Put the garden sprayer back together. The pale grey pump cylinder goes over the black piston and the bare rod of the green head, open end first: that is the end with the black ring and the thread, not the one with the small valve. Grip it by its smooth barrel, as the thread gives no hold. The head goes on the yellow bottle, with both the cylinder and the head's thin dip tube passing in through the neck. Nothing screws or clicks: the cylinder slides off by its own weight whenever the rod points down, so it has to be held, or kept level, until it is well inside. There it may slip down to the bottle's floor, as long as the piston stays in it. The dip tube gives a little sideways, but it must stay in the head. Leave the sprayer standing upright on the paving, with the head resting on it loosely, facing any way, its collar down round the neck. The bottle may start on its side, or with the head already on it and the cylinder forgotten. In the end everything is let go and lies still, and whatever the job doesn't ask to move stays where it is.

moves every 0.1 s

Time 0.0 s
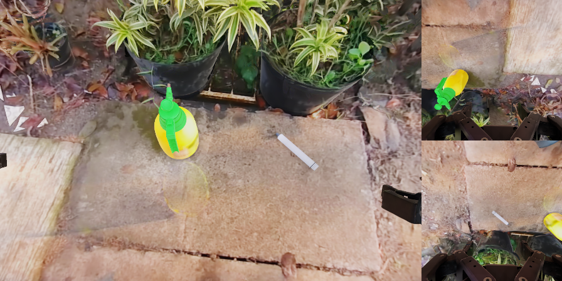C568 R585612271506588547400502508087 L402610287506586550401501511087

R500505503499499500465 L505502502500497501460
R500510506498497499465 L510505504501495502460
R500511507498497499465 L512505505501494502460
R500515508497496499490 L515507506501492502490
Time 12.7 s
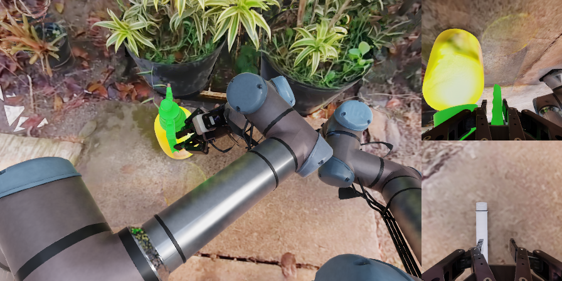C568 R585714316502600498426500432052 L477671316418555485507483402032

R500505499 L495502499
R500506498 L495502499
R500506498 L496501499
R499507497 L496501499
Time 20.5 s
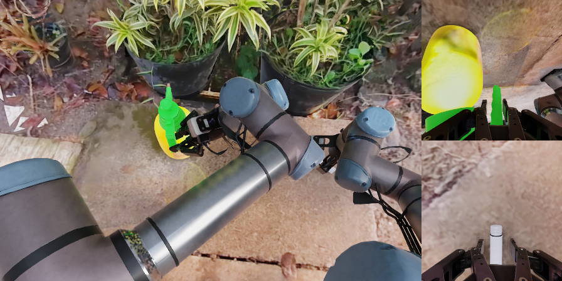C568 R599716313502600498428500431052 L474672315418555485507483402032

R500503499
hold
hold
hold
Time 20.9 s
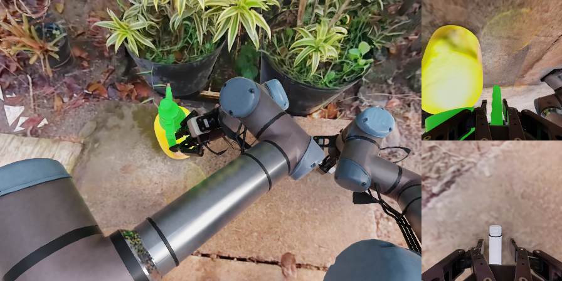C568 R599717312501600497428499431052 L474672315418555485507483402032

hold
hold
hold
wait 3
R500500500500500500460 L500500499500500501467
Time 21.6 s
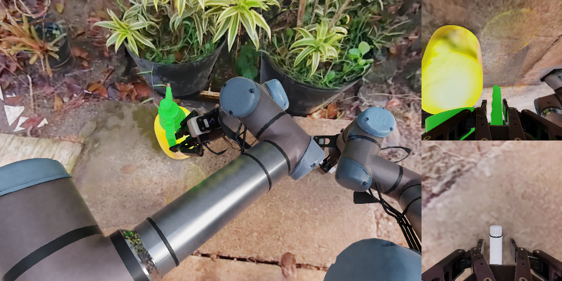C568 R599717312501600497428499431052 L474672315418555485507483402032

R500500500500500500460 L500500499500500501467
R500500500500500500460 L500500499500500501467
hold
R500500500500500500461 L500500500501500500479
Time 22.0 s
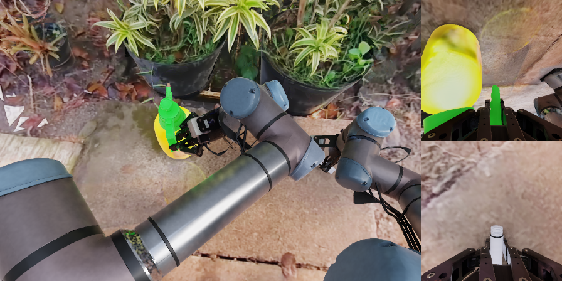C568 R599717312501600497428499431025 L473672315417554485507483402020

R500500500500500500475 L500500501501500500479
R500500500500500500477 L500500501500500500479
R500500500500500500477
R500500500500500500477
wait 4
R497490501501498499490 L500495499498500500490
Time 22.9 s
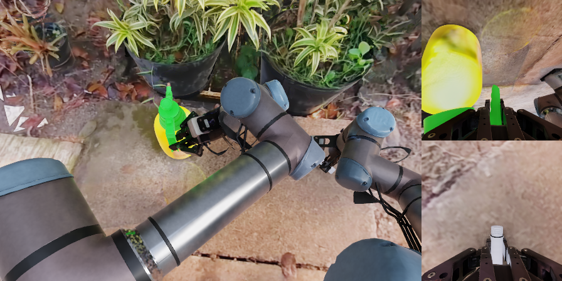C568 R599717312501600497428499431023 L473672315417554485507483402020

R495481501503497499490 L500489499497500500490
R483474502508491498490 L500478498493500500490
R471469503512485498490 L500469498490500500490
R467473503513483498490 L499468498491502500490
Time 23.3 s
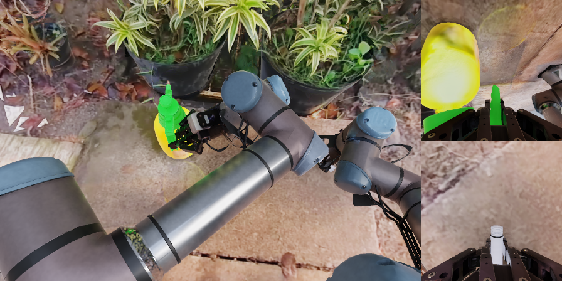C568 R596712313502600502432503427023 L473668315417553483507478403020

R467477503513483498490 L497470499493504500490
R470482503512485498490 L496474499495506500490
R473485502511487498490 L495477500497507500490
R478488502509489499490 L495479500498507500490
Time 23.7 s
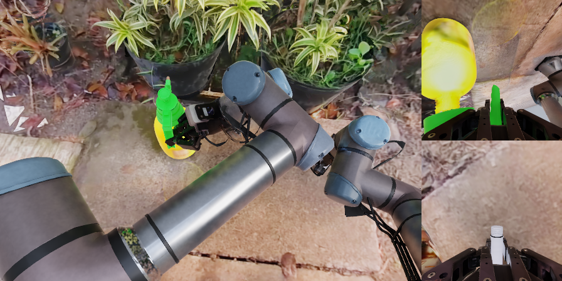C568 R589707314503599513442512419023 L472662315416552483503473404020

R479489502509489499490 L495480500499508500490
R479490502509489499490 L493481500499510500490
R478489502509489499490 L493481500500511500490
R476489502509488498490 L492480500500512500490
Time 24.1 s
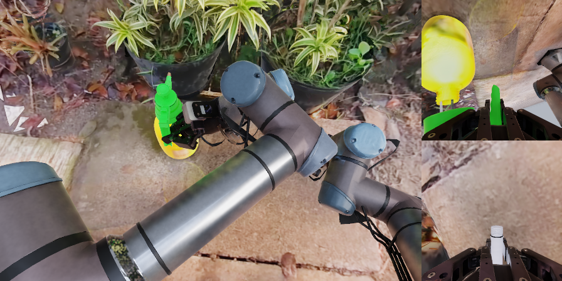C568 R584705315503598520450519416023 L471657315415552489496472404020

R479490502508490498490 L493483500500510499490
R479490502508490498490 L493483501500511499490
R479490502509490499490 L493482501500511499490
R478490502509489499490 L492482501500512500490
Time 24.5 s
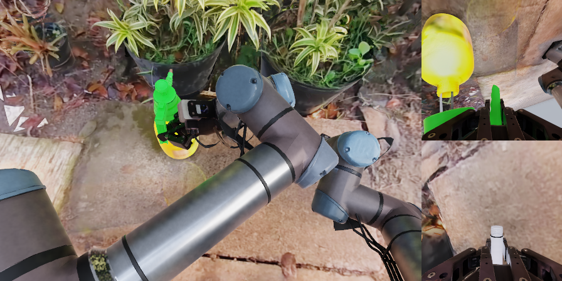C568 R579703315502596527457525413023 L469653315415552496487472405020

R477489502510488499490 L492481502501512500490
R479491501508490499490 L493483501501511500490
R479490501509489498490 L493483502501511500490
R479490501509489498490 L492482502501512500490
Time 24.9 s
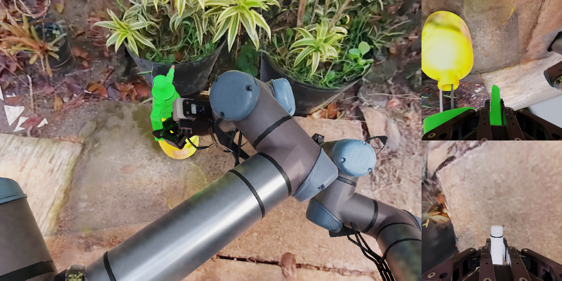C568 R575701316501594533464531412023 L467650316415552503479472406020

R478490501509488498490 L492481503500513500490
R477489502510488498490 L491480503500513500490
R480491501508490498490 L493483502500511500490
R480491502509490498490 L493483503500511500490
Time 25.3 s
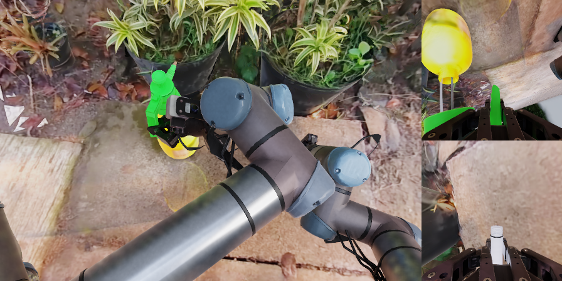C568 R570699316499592540473538411023 L465645317415552512470472409020

R480491501509490497490 L493482503500512500490
R478490502510489497490 L492481504500513499490
R477489502510488496490 L492480504501514499490
R477489502511487496490 L491479505501515499490
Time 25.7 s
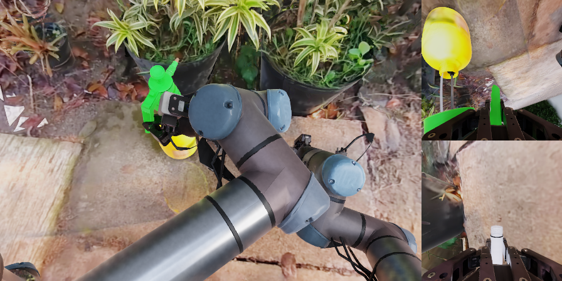C568 R565697317497588547483546413023 L463641318417552521460472413020

R476489502511487496490 L491478505501516500490
R476489501511487495490 L491477506501516500490
R477489501511488495490 L491479505500515500490
R478489501511488495490 L491479506500515500490
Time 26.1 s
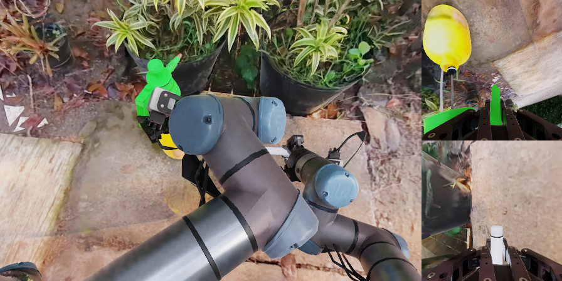C568 R559694318496584554494554416023 L461636319421552532449472419020

R478490501511488495490 L491479506500516500490
R478490501512487495490 L492478507500516500490
R479491501511488495490 L492479506501515500490
R479492501511488495490 L493478507501516500490
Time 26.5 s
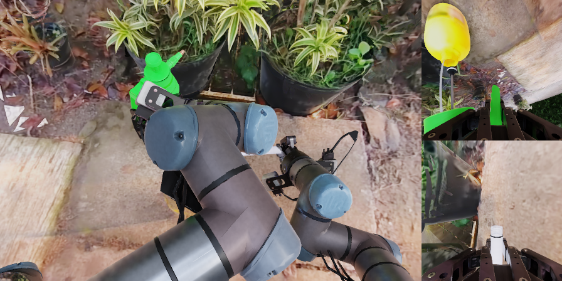C568 R554692318493579562505562422023 L459631321425552541439472426020

R479492501511488494490 L493478507501516500490
R479491501511488494490 L493478508500516500490
R480492501511489494490 L493479508500515500490
R480492501511489494490 L493479508500516499490
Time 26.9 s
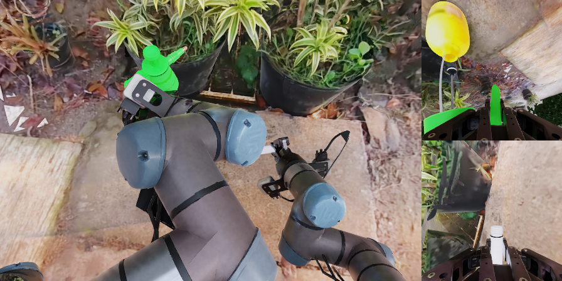C568 R550690319491573568516568428023 L457626323431552551430472434020

R480492501511489494490 L493479508500516499490
R480492501511488493490 L493478509501516499490
R481492500511489494490 L494479509501515500490
R481492500511489493490 L494479509501516500490
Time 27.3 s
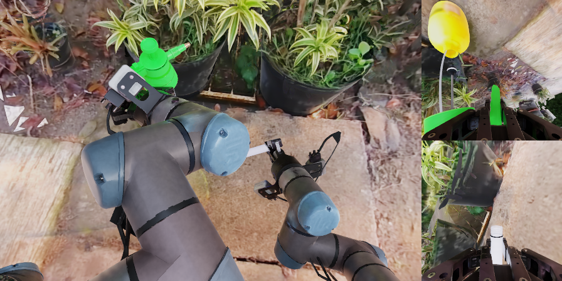C568 R545688319489567573526573437023 L456621325439553559422472444020

R481492500511489493490 L494478510501516500490
R481492501511489493490 L494478510500516500490
R482493501511489493490 L494479509500515500490
R482493501511489493490 L494479510500516500490
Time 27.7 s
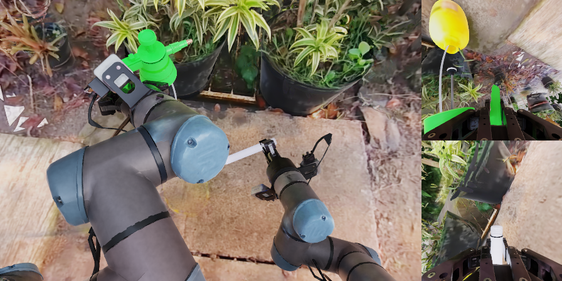C568 R541686320486561578535576446023 L455616327447553567415472455020

R482493500511489493490 L495478510501516500490
R481492500512489493490 L495478511501516500490
R482493500511490493490 L495479510501516500490
R482493500511490493490 L495478510501516500490
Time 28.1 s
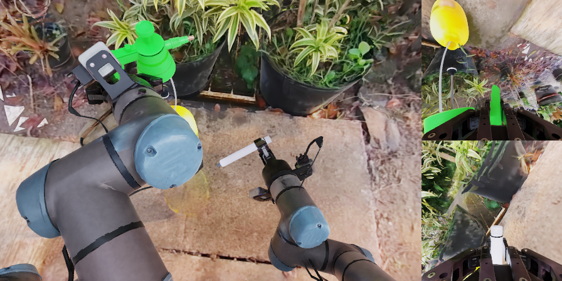C568 R538684320483556581543578456023 L454612330455553572411472465020

R482493500511489493490 L496478510501516500490
R482493500512489493490 L496478511500516500490
R483493500511490493490 L497479510500515499490
R482492500513489492490 L503483508500516499490
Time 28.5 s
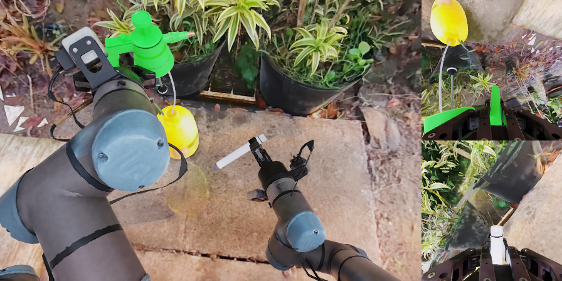C568 R533682321478548585553579468023 L453607333467553578406472479020

R480491500514488491490 L508488506500516499490
R480492500514488491490 L511492504501514499490
R479491500515487490490 L515494502501515499490
R478491501516486489490 L517495502500515499490
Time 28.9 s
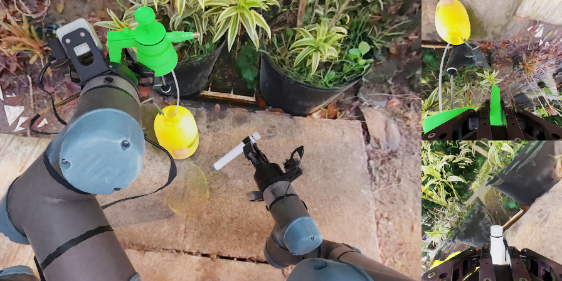C568 R529680321473541587561577483023 L456604334477553582404473491020

R480491501515487490490 L516496501500514499490
R479491501516487489490 L518496501500514499490
R478491501517486489490 L519496501500515498490
R480492500515488490490 L517496501500513498490
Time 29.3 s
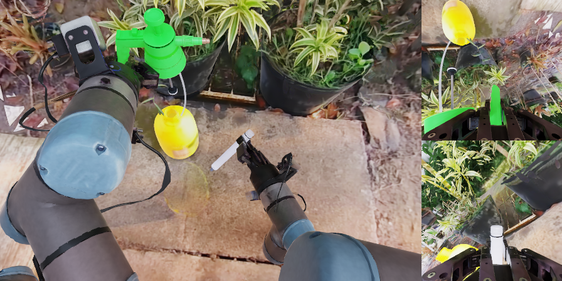C568 R524678321467532589569572500023 L460604334487553584404473502020

R479491500516487489490 L518496501500514498490
R479491500517487489490 L519495501500515498490
R481492500515488490490 L517496500500513499490
R480491500516487490490 L518496500500514499490
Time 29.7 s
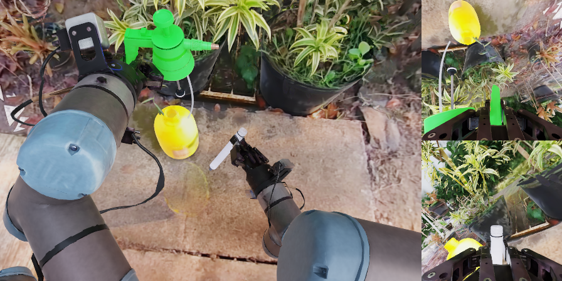C568 R520676322460524589575565516023 L465603335498554584404474514020

R479491500517487489490 L518496500500515499490
R481492500515488490490 L516496500500513499490
R481491501516488489490 L517496501500514499490
R480491501517487489490 L519496501500515498490
